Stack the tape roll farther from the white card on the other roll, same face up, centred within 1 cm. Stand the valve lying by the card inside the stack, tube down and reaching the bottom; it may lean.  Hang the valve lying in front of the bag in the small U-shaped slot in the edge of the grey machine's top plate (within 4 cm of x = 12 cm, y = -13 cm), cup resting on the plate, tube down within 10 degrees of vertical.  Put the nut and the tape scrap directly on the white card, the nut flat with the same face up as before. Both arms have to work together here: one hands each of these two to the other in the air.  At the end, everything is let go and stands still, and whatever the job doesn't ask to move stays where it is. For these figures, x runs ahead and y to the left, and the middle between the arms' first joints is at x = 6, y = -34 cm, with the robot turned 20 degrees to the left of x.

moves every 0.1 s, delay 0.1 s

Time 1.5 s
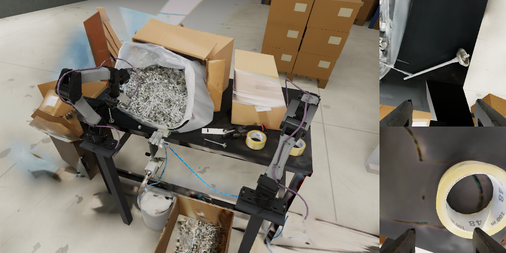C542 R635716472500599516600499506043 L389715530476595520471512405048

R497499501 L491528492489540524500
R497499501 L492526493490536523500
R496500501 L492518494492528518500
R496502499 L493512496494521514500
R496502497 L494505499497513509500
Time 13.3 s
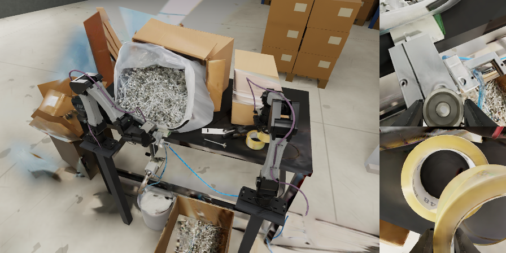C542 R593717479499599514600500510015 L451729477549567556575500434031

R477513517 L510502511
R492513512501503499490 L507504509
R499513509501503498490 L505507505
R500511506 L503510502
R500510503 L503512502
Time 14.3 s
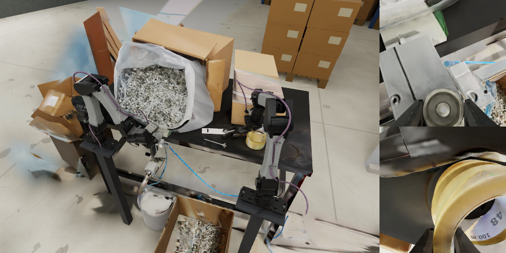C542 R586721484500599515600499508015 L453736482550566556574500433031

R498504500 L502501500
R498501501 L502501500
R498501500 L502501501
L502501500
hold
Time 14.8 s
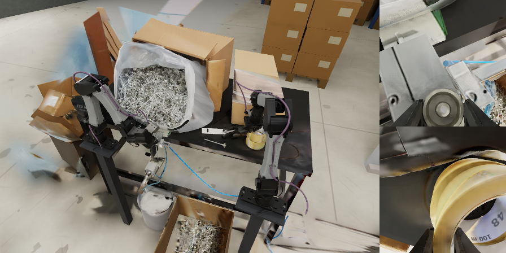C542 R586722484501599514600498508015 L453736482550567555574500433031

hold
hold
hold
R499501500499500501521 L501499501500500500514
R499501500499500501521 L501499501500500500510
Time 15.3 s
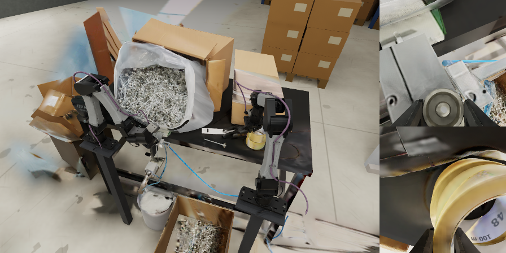C542 R586722484501599514600498508016 L454736482550567554574499433032

R500501500499500501516 L500500500500500500507
L500500497
R501497501 L500500497
R501497501 L500500498
R499482500 L493487497500499500492
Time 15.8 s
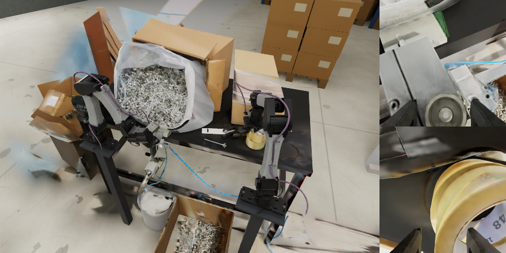C542 R585723484501599514600498508034 L454736483550567555575499433041

R498469499 L487475496501498500492
R483464492505492503516 L470478517503486499500
R468467484509484506516 L457486541505473497500
R451483474514474510509 L444500561508464497500
R442495475519466513500 L433508572510459498500
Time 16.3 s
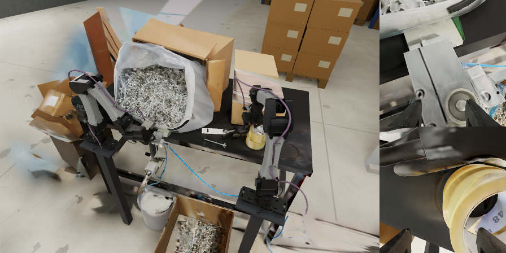C542 R580715483497598519599500516049 L447732486544566561582498443034

R450508483522462515500 L436506568511460497500
R459512495525460516500 L444502559510463496500
R465513503529460517500 L459500544509472496500
R466511505531459518500 L467500533508479497500
R471507505530463516500 L479498519506488499500
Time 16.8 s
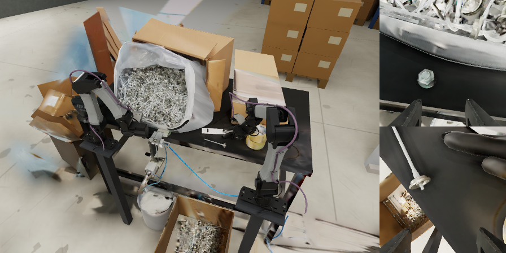C542 R564723473468591528581511557049 L427736509512560579599500486034

R473503507529466515500 L488497510505494499500
R478500507524473512500 L493496505504497500500
R483501504518479509500 L494497504504498501500
R489500501512487506500 L494497504503498501500
R493499500508492504500 L494497504503498502500
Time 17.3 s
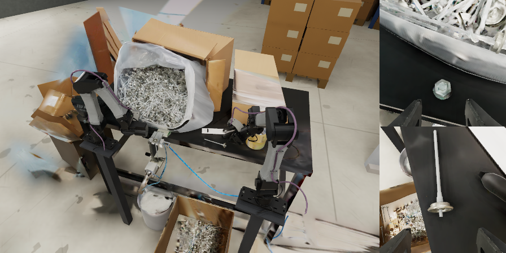C542 R556726474445576534557504582049 L424736512507558581600498492034

R496499499504495503500 L494497503503499502500
R498500498502497503500 L495498503502499502500
R499501497501498503500 L496499502
R499501497501498502500 L497500501
R499502497
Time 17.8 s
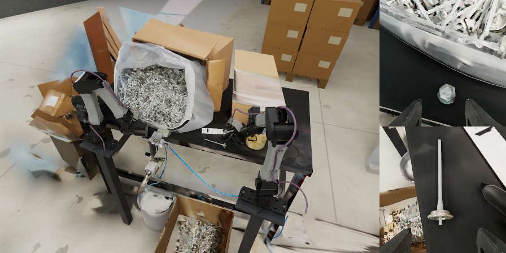C542 R555726475442573535553501585049 L423735513506556583600499494034

R499502496
R500502497
R500501499
hold
hold
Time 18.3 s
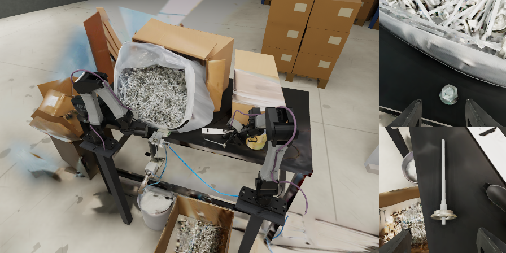C542 R555726474441573534552502586050 L423735513505556583600500494034

hold
R497512502 L503507502
R493524504500501500500 L505514504
R489534505 L507516506
R487536507 L510514507
R488527511 L512510507500502496500
R491519513504502499500 L512508507500502496500
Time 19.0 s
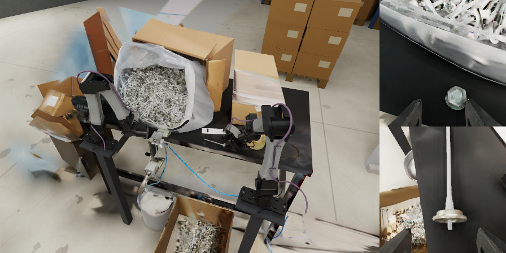C542 R552737474440573532551505586050 L421740515502556583600502496034

R496509512504503499500 L511507508500503497500
R498504509503502499500 L511505508500503497500
R499501506502502498500 L510503506500503497500
R500502503 L511501502500503497500
R500502502 L510500500500502497500
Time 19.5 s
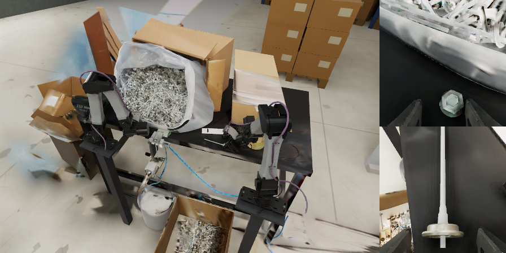C542 R551740476439571535551502586050 L422743518503556583600501495034

R500503501 L508500499
R500503500 L507500499
L508499499
L507499499
L506499499
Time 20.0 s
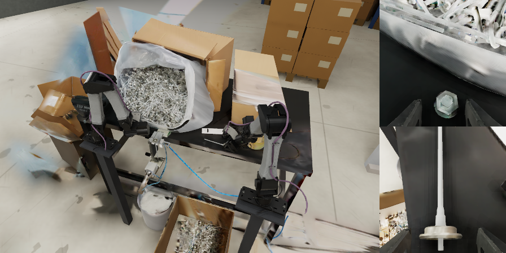C542 R551741477441572536553501585050 L423743518504556583600500495034

L504500500
L504500500
L503500500
L502499500
L501500500
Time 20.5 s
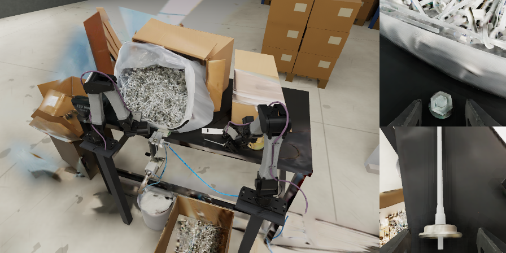C542 R551741477441573536553501585050 L424743518505556583600499494034

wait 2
L500500502
L500500504
L500501504
L499501503
L498501501
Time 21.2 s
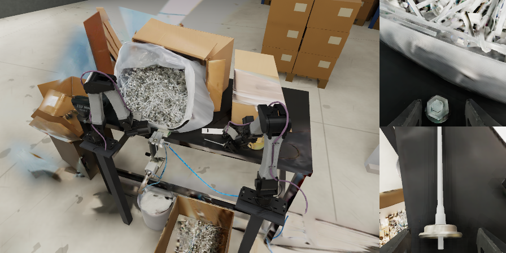C542 R551741477441573536553501585050 L425742519506555583600499494034

L497501500
L497501500
L497501500
L497501500
L497501500
L497501500
L498501500
hold
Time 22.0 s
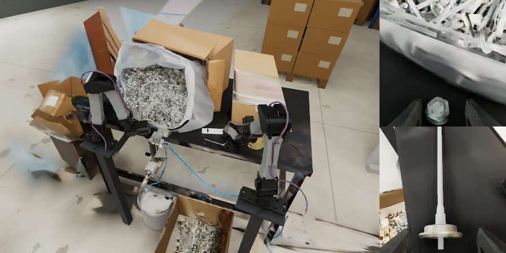C542 R551741477441573536553501585050 L425743519506555583600499494034

hold
hold
R499499500500500500474 L500500500499500500475
R500499500500500500474 L500500500499500500475
R500499500500500500485 L500500500500500500487
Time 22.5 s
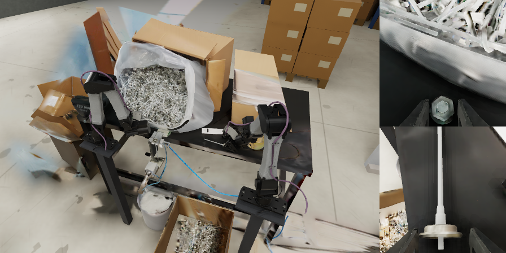C542 R551741477441573536553501585034 L424743519505556583600499494021

R500499500500500500494 L500500500500501500490
R500499500500500500494 L500500500500500500490
R500499500500500500494 L500500500500500500490
R502485500500500500504 L502489492500501500490
R504470500 L504477485
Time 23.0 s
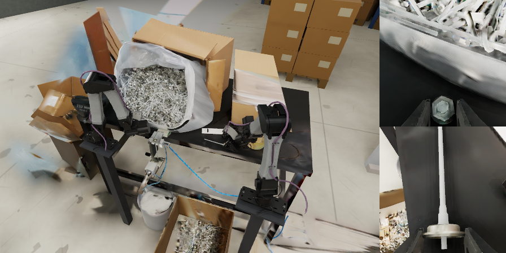C542 R551741477441573536553501585030 L424743519505556583600500494020

R516451501499499492500 L525467482502511497490
R527434505500497484500 L544463483504520496490
R541426506500495474500 L560461485506529496490
R553429497496495467500 L575458484508536496490
R560438486490494461500 L589456481508540494490
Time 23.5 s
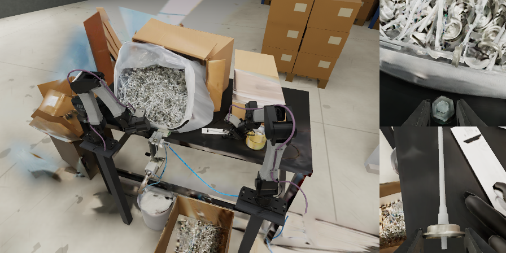C542 R556720481450579536549491586030 L436732513524554580596496473020

R564442479487494457500 L598455478508543492490
R568446475487494455500 L604455476508543490490
R572451474486494453500 L608457475508543489490
R565463475484494450500 L605462474508546488490
R557469478483494448500 L602464473508550486490
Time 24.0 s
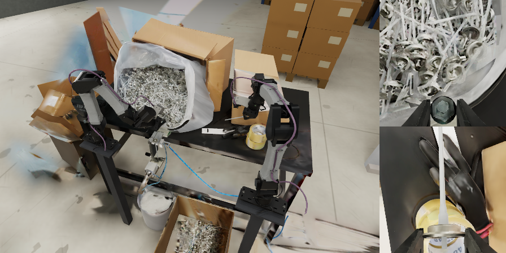C542 R576692483491594533535472590030 L467721507562548562572496431020

R550474480485494447500 L601465471508554484490
R545474483487493447500 L602464467508556483490
R544478485489494452500 L595464465508553482490
R543479489492495456500 L585465464507548482490
R536482492495497465500 L562471467506538485490
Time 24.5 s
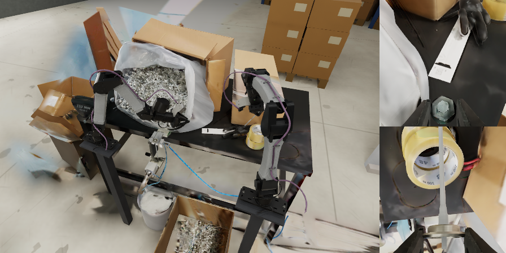C542 R589684480540589521510473596030 L502717502590539520524495403020

R529486494496498472500 L544477473505530488490
R521490495496499481500 L525481480503520491490
R516491496498499487500 L515485487502512492490
R512492496498499491500 L510488491501507494490
R509494496498500493500 L509489494501505494490
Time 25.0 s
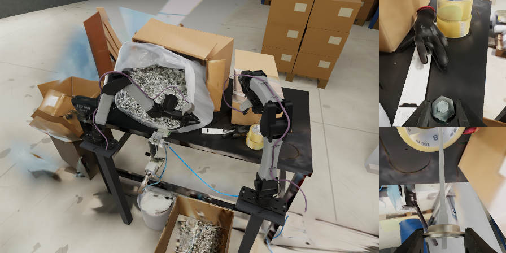C542 R595682479558579520501474597030 L514713495594533496497497400020

R508493497499500494500 L509490495500504494490
R508493497499500494500 L509490496500504494490
R507494497499500495500 L508489497500503494490
R505496497499500496500 L507489499501502495490
R503497498 L504490500501501496490
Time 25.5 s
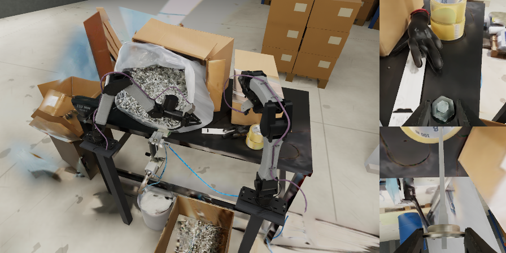C542 R597681478562576520500475597030 L515712494595531493493497400020

R501498498 L502495501
L500499501
L500502501
L499503501
L499503501
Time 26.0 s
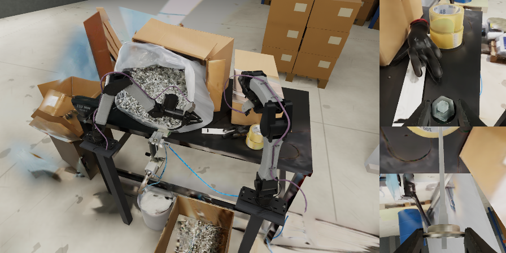C542 R597681478564575519499476597030 L516710494596527492492498400020

L499502501
L499502500
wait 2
L499502500
hold
R499511501
R500523503
R500533504
R499535507
R499533510505500502500
R499532511505500502500
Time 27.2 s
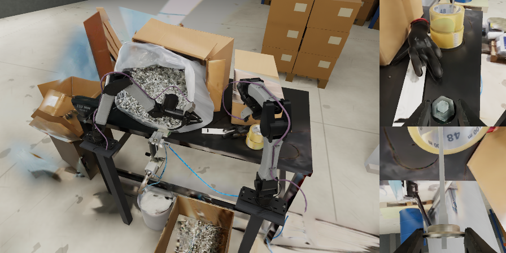C542 R597692477564575516499480598030 L516710494596527492492498400020

R499531511505500502500
R499530512505500502500
R499532511504500502500
R499533511504500501500
R500533511
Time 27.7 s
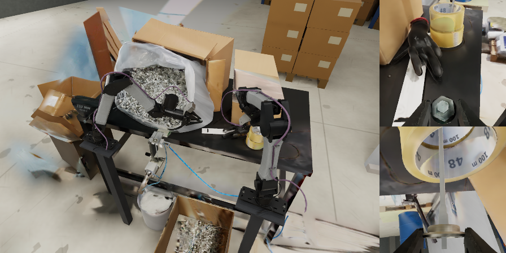C542 R597703478564575518499477597030 L516710494596528492492498400020

R500532510
R500524509
R500516507
R501510506
R501509504
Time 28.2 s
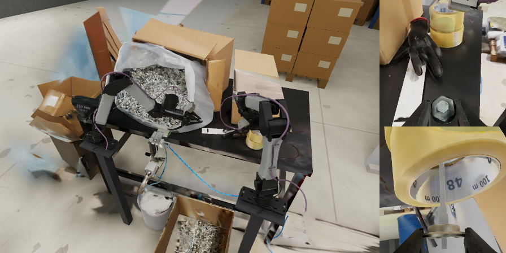C542 R597710480563575520499475597030 L516710494596528492492498400020

R501509502
R501509502
R501509501
R501506500
R501503499
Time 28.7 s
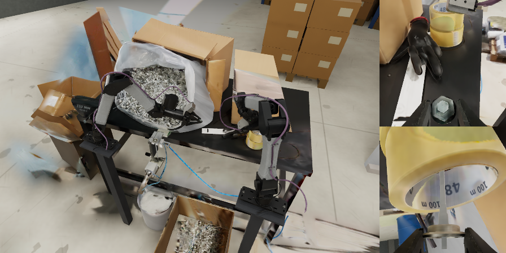C542 R597711481563575520499475597030 L516710494596528492492498400020

hold
hold
hold
R499500499499500501515
R499500500500500501515
R500500500500500501510
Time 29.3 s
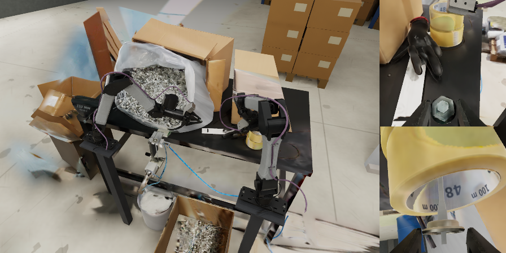C542 R597712481563575520498475597039 L516710494596528492492498400020

hold
hold
hold
R492486497
R484473494
R474469491503506507522
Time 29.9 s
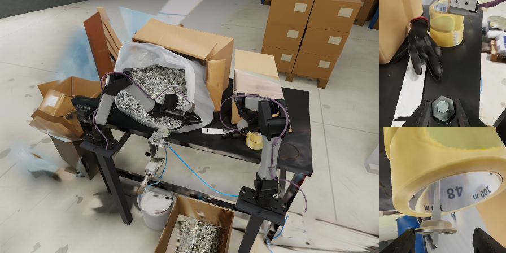C542 R596711480563575519498477597044 L516710494596528492492498400020

R467469490506511515522
R464481485509518526512
R461490480511524534500
R457494480513527539500
R453493484515529542500
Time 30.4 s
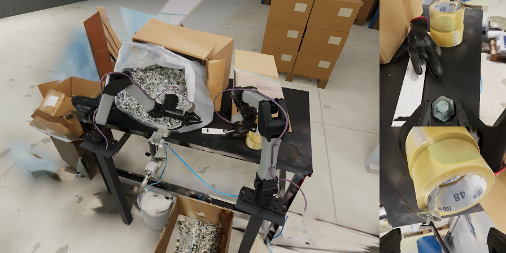C542 R586706478550585517515472595065 L516710494596528492492498400020

R451495487511530544500
R450499490507531545500
R449499497504532546500
R450499500503532547500
R449495504501532547500
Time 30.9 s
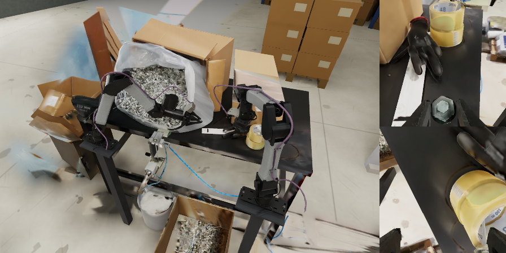C542 R570707473507599515563484576065 L516710494596528492492498400020

R448492507500531548500
R447488514496529548500
R447488517492527549500
R448486522490525549500
R448492524487523550500
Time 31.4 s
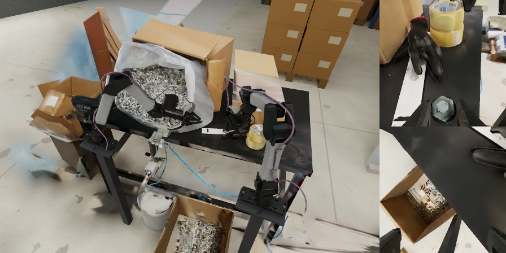C542 R554708475462591515584527547065 L516710494596528492492498400020

R449494526481519549500
R450491529477515549500
R452487534476511548500
R454481538477509548500
R457477534482507541500
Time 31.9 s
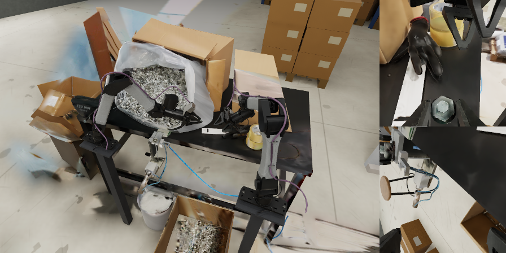C542 R538713483423564507564576511065 L516710494596528492492498400020

R461476528486505535500
R463478520493502524500
R463483513498500516500
R471488506500498510500
R482493503500498507500
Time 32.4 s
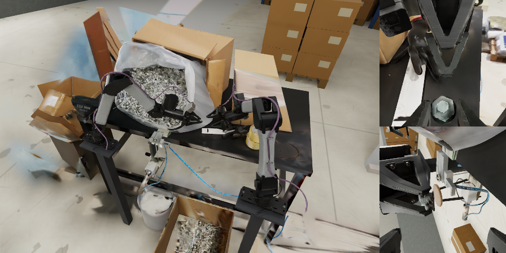C542 R528710492408540507539592493065 L516710494596528492492498400020

R492494503500499505500
R495495502501499504500
R496496501501499504500
R496496500501498504500
R496497500501498503500
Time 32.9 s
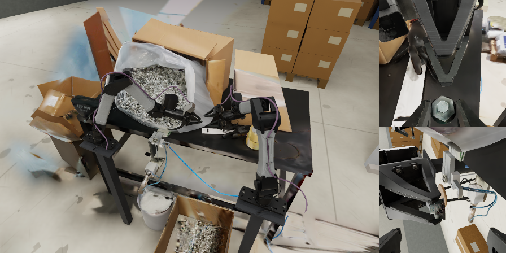C542 R524709493407536507536593492065 L516710494596528492492498400020

R498498500
R498499500
hold
hold
hold
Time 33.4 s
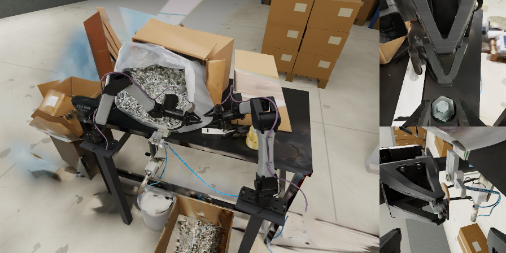C542 R523709493406534506534594493065 L516710494596528492492498400020

hold
R495501501
R490502502
R487503503
R486503503
R488503504
R490504505
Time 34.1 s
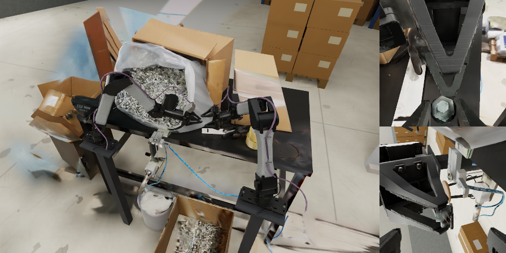C542 R519709492406533504533594494065 L516710494596528492492498400020

R491506506501503498500
R491508505500503498500
R495507505500503498500
R498507504500503498500
R501506503500503498500
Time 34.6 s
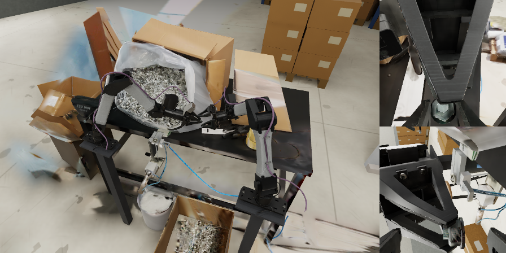C542 R515709493405532504532595494066 L516710494596528492492498400020

R502506503500503497500
R502506502500503497500
R502506502500502497500
R502505502
R501503501
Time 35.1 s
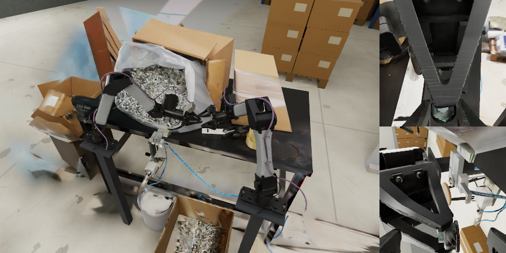C542 R515710493406533505532594494066 L516710494596528492492498400020

R501502500
hold
hold
hold
hold
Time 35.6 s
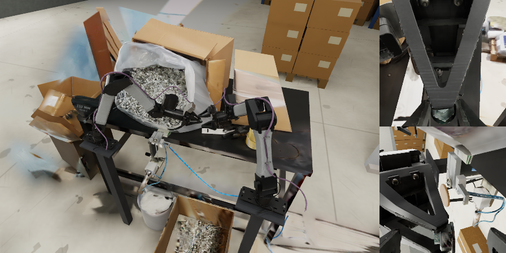C542 R515711494406534506534594493066 L516710494596528492492498400020

hold
hold
R500499501500500501460
R500499501500500501460
R500499501500500501460
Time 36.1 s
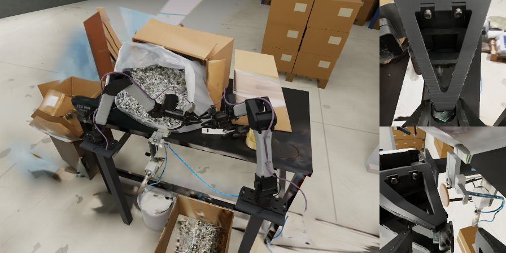C542 R515711493406534506534594493047 L516710494596528492492498400020

R500500500500500500481
R500500500500500500491 L501498501
R500499500500500500492 L501498501
R500499500500500500492 L501498500
R500499500500500500492 L501498500
L501498500500500499515
L501498500500500499515
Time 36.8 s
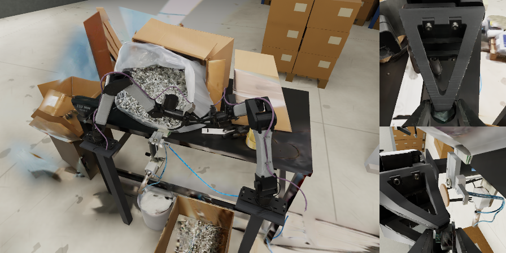C542 R516711494406534506534594494015 L516711493595529492492497400021

R499499500500500501495 L501498500500500499510
R499499500500500501495
R499499500500500501495
hold
L485496502
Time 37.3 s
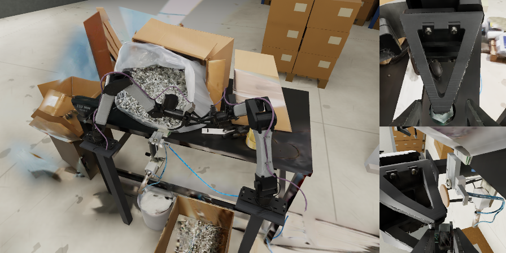C542 R516711494406534506534594493013 L516710494596528492492498400033

L470493503
R502506503500506497490 L450484509494493503516
R504511508499512495490 L441471515488487504516
R508520516499523490490 L434461522480478507509
R510519526501531486490 L428464527473472511500
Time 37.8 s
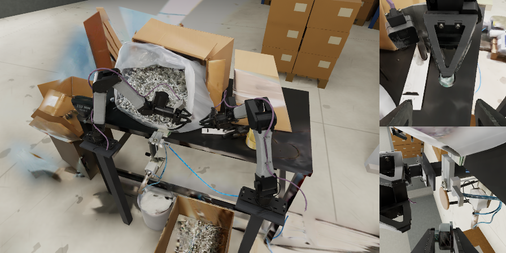C542 R516716493408537510536593488013 L501704496596529497499492400048

R513517535503538483490 L421477532468468517500
R516511542506543482490 L416492533464467522500
R519507546508545481490 L413507534461465524500
R522508547507546481490 L411515532459465524500
R523504544507542484490 L413514532458463520500
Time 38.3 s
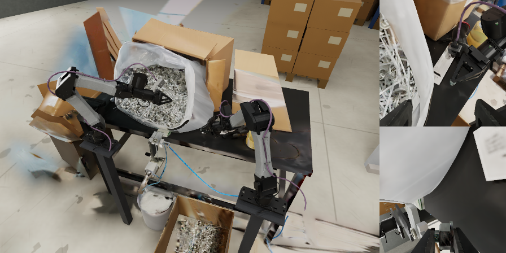C542 R518731498426556536547582468013 L475685507591537519532464412048

R524505539507538486490 L414511531459462516500
R522504532505530489490 L416513529459462513500
R519504526504524491490 L417516526458463511500
R515498521504516494490 L420519524458464509500
R511492517505511496490 L423519521458465506500
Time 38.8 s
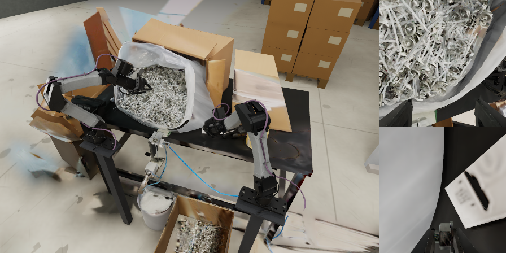C542 R523737506455566560546575452013 L441683528567562541574440470048

R508490515505508497490 L428521519460466502500
R505490513504506498490 L433524518461466499500
R504490512504505499490 L438528518462466496500
R503490512504504499490 L442527521464465493500
R502492509504503499490 L443530526465465492500
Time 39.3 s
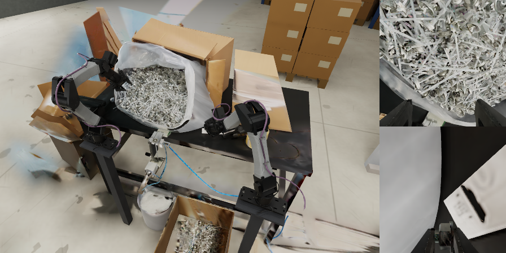C542 R525736508460566564545574450013 L410690545543580540573442537048

R502495506502502499490 L444531530467464492500
R501498503 L448534531469464491500
R500498502 L451534531471463490500
L454536531472461488500
R500501498 L454537533472459488500
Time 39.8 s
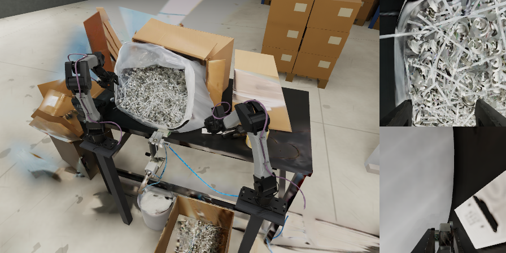C542 R525734511463565567544575452013 L387702560533590529541458581048

R500502498 L455540535472458487500
R500502498 L455542537472457488500
R500502498 L461539531474461489500
R500502498 L467535524476465489500
R500502498 L480525509479474491500
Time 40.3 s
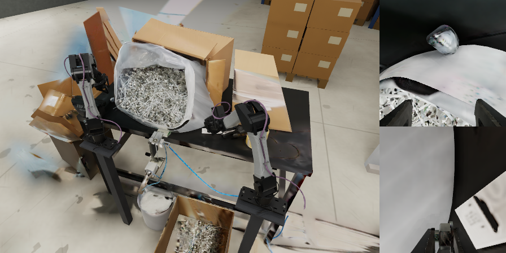C542 R525734511463565567544575452013 L365720583530593521486483598048

R500502498 L488518499482480492500
R500501499 L498510489485488493500
L503506485487492494500
L505505483489495495500
L506506484490497495500
